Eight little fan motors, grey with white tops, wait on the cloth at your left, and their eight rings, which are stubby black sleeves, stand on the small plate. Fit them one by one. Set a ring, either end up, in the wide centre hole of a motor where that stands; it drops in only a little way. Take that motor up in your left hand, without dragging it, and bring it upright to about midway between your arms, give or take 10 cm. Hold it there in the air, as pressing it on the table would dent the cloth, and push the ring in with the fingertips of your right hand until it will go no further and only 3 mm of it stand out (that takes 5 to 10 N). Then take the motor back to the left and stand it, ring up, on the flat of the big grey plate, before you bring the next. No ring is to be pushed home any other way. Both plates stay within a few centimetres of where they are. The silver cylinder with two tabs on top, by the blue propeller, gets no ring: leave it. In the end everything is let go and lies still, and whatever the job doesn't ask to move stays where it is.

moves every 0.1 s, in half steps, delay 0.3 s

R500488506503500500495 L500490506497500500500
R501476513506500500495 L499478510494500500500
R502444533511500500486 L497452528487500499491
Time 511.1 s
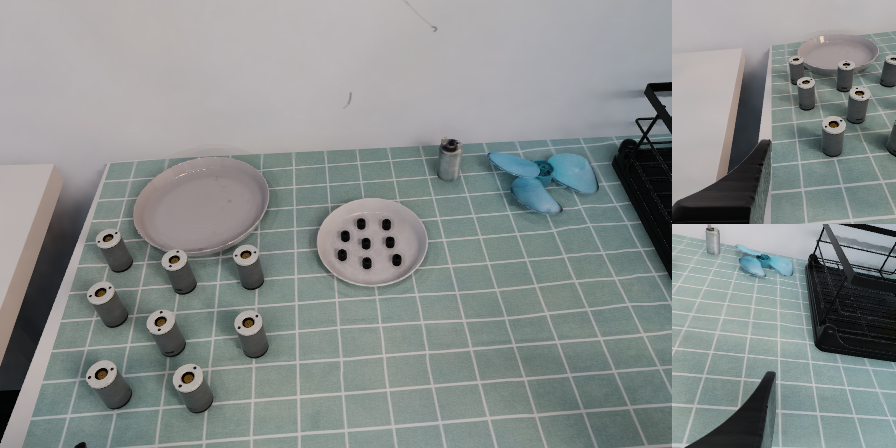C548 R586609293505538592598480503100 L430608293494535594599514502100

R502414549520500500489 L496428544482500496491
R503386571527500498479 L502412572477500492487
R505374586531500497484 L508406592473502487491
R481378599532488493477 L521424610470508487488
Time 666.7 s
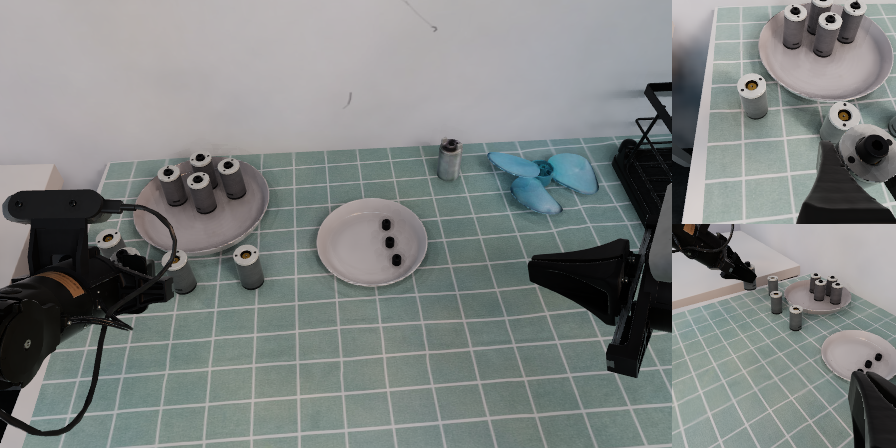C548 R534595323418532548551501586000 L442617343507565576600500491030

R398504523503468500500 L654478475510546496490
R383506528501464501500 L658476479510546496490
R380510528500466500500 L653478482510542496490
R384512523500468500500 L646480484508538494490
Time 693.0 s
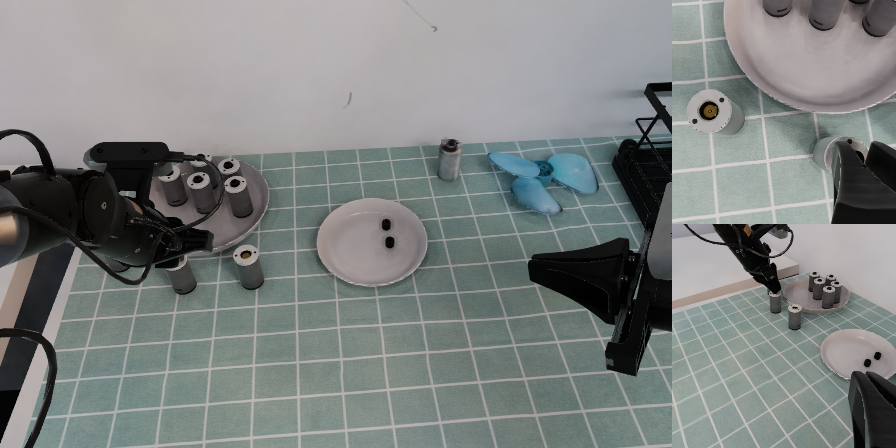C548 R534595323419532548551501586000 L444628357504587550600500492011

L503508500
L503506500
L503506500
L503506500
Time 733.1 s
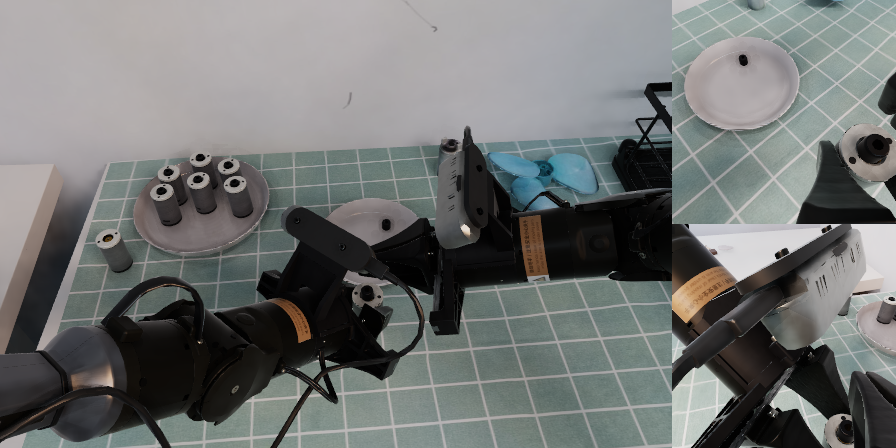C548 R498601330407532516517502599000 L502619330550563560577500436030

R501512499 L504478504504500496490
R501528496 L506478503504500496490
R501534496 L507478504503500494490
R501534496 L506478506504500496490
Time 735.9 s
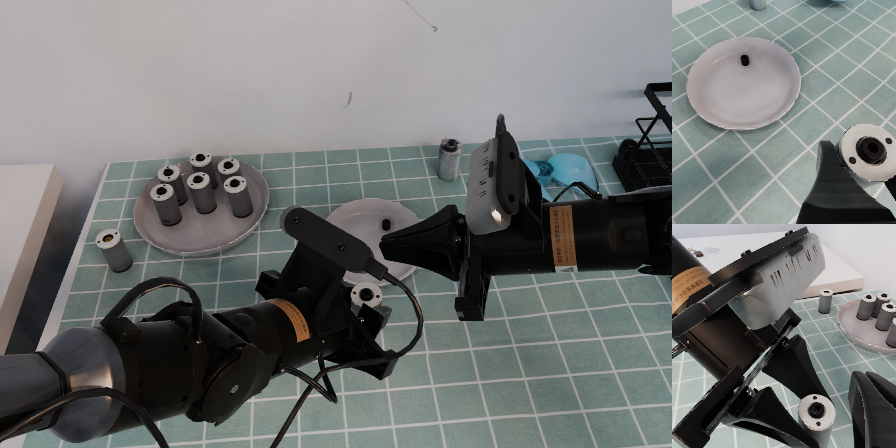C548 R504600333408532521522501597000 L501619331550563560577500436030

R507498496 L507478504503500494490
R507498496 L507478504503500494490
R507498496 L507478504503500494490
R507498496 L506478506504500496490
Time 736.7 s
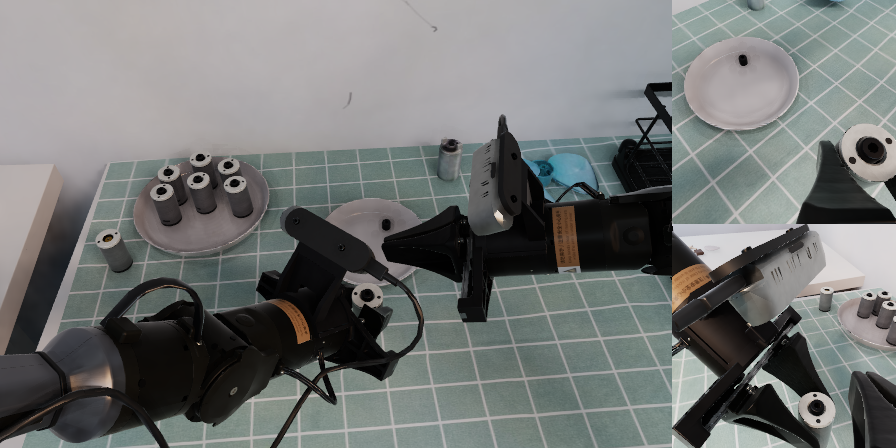C548 R505600333408532521522501597000 L502619330550563560577500436030

L506478506504498496490
L504478507504498496490
L506478506504500496490
L507478504504500496490
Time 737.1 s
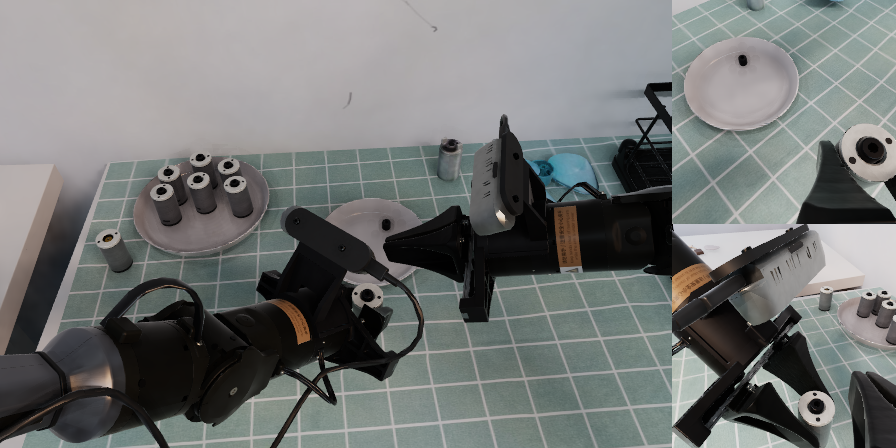C548 R505600333408532521522501597000 L501619330550563560577500436030

L507478504503500494490
L506478506504500496490
L506478506504500496490
L506478506504500496490
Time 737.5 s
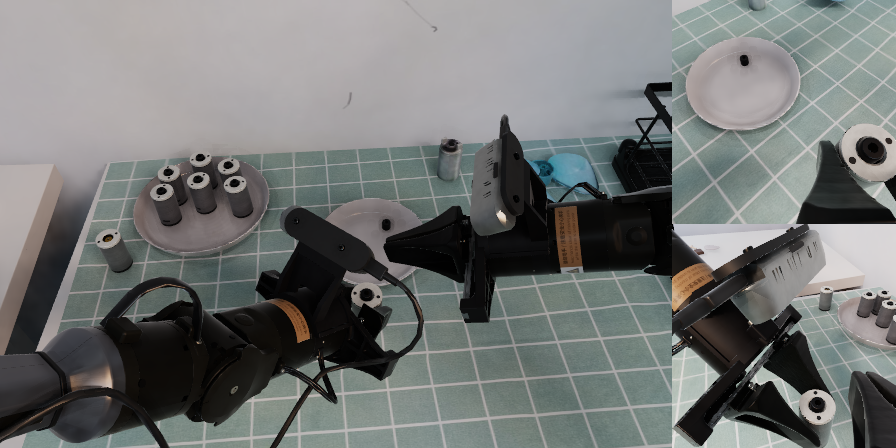C548 R505600333408532521522501597000 L501619330550563560577500436030

L506478506504498496490
R510498496500504500500 L494478517504496496490
R521496493500506500500 L485478527504492496490
R547494487500514500500 L457474555501480496490
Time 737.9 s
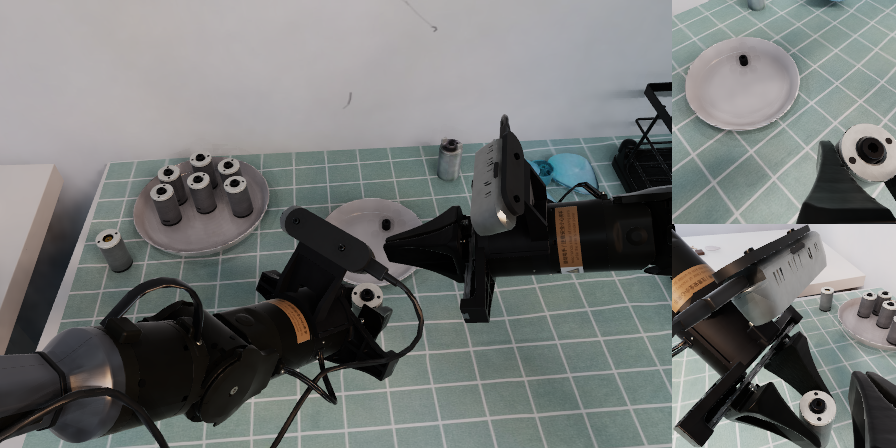C548 R505600332408532521522501598000 L501619330550563560577500436030

R566490484501520501500 L434472581503472497490
R590488477501528501500 L409472607501464499490
R606484472503532500500 L395476621500460497490
R602486474503532500500 L386480627499458499490
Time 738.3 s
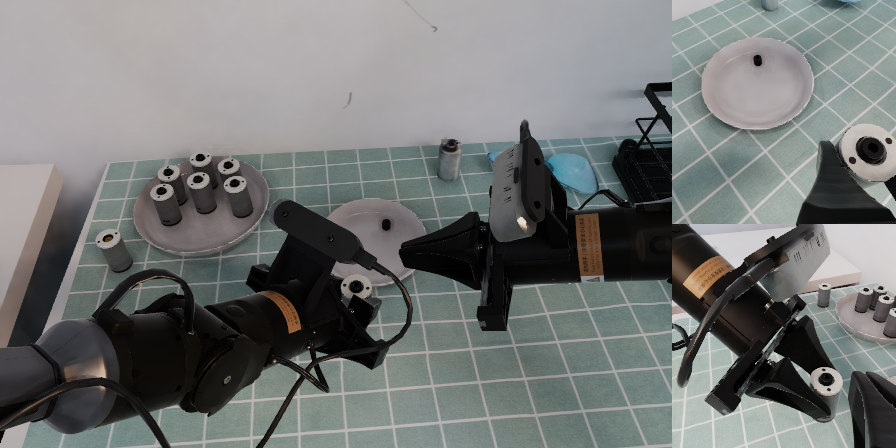C548 R510599330409533524526502597000 L497618335547563562580500440030

R592486475503532500500 L382478628499460499490
R566490484503524500500 L385484622499462499490
R547494490503518500500 L385490620499464499490
R527498498500510500500 L396506602499470499490
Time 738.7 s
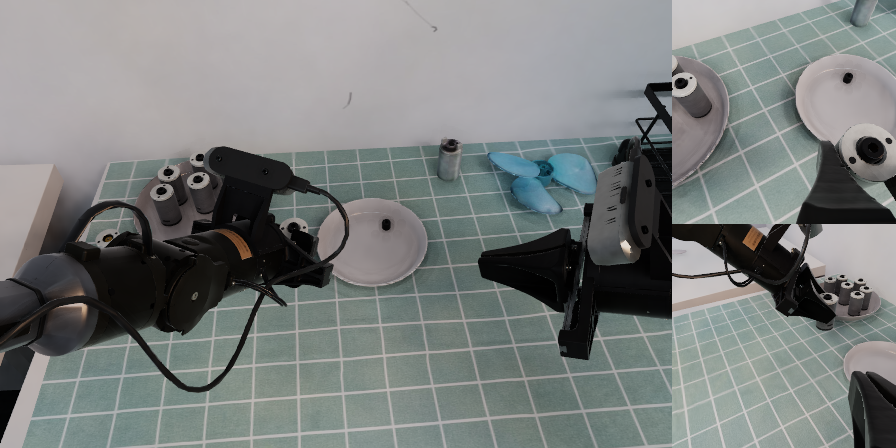C548 R528596324415533541544502590000 L478616356530563571592500462030

R513500501 L406522587499474499490
R504500504 L428540564501482499490
L448554550503486497490
L471554536506492497490
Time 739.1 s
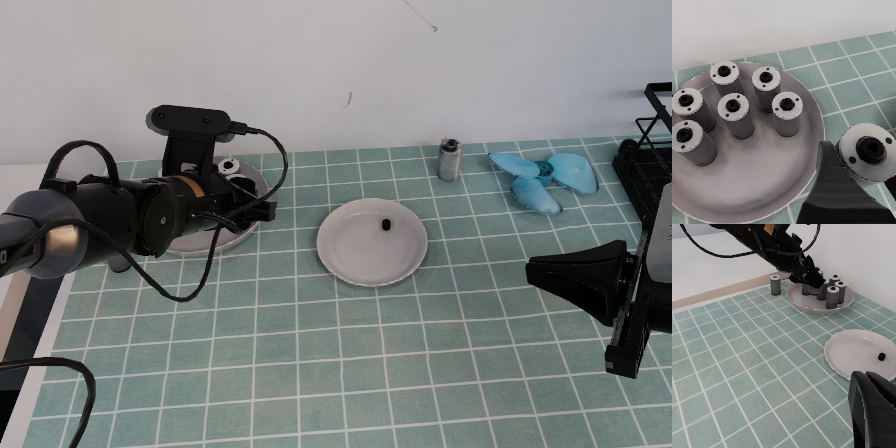C548 R534595323418532547550501586000 L460619373516565574598500479030

L485546530507494496490
L493524524508498497490
L494510520507498499490
L497500517507498499490
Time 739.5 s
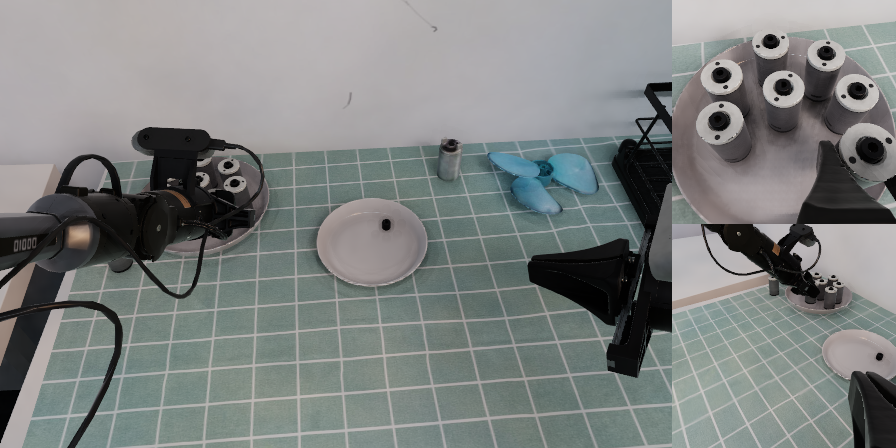C548 R534595323418532547550501586000 L454632377512567573599500484030

L499498513507498499490
L500498511507498499490
L500500508
L500502506
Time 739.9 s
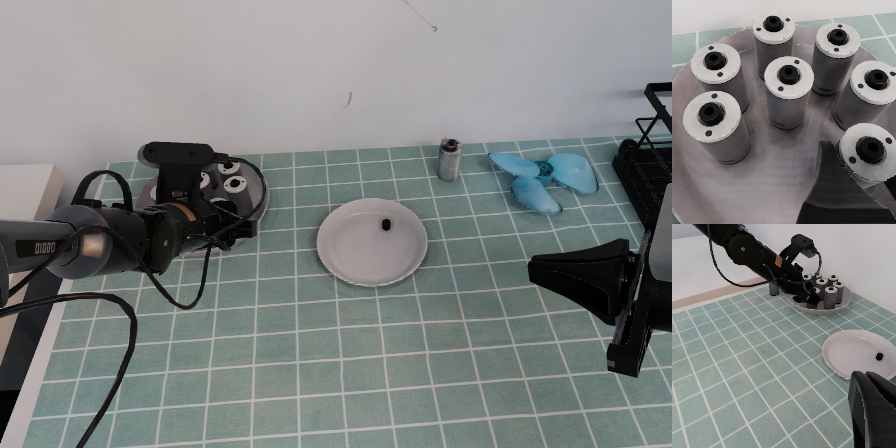C548 R534595323418532547550501586000 L454635379512566574599500484030

L500502503
hold
hold
hold
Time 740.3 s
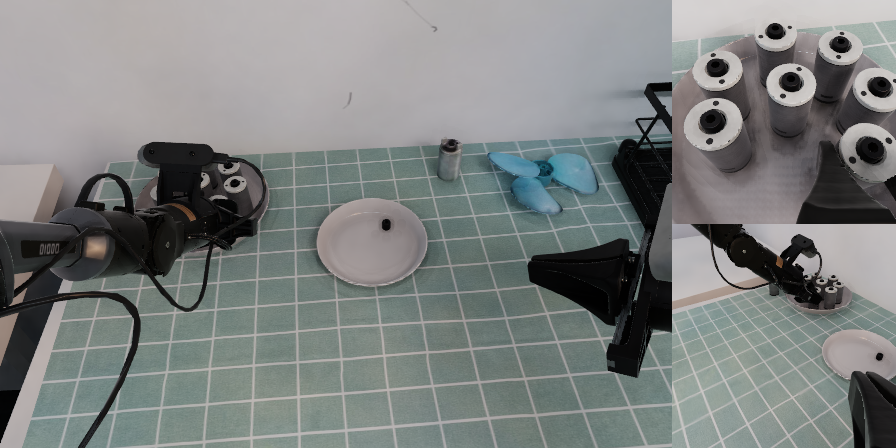C548 R534595323418532547550501586000 L453636380511564576599500485030

hold
L500502500499500499514
L500502500499500499509
L500502500499500499506
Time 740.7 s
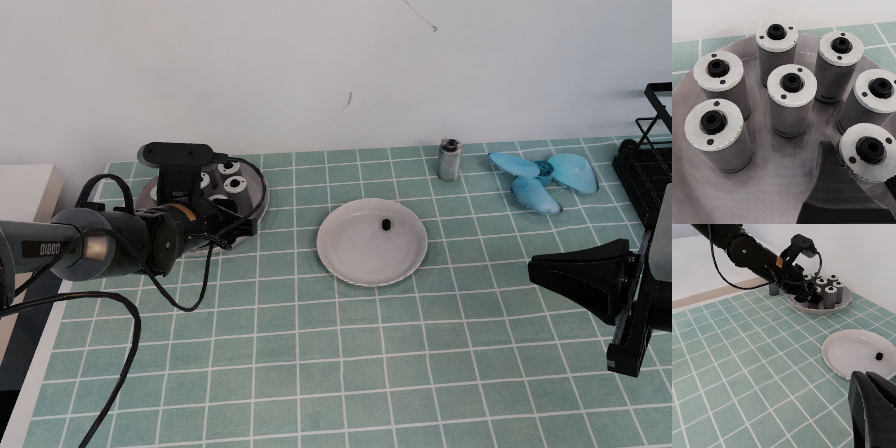C548 R534595323418532548550501586000 L453636380511564576599500485030

hold
hold
hold
L500488497
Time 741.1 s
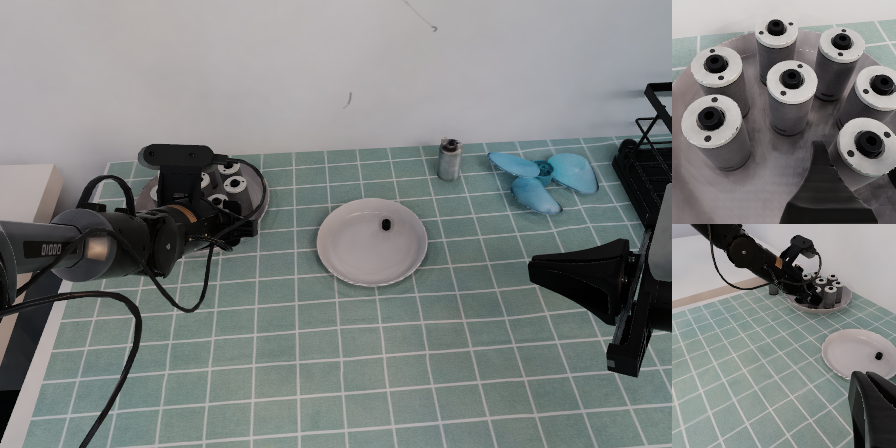C548 R534595323418532548550501586000 L454636380512564576599499485039

L499480490
L497458477
L496436465
L504418462499502501500
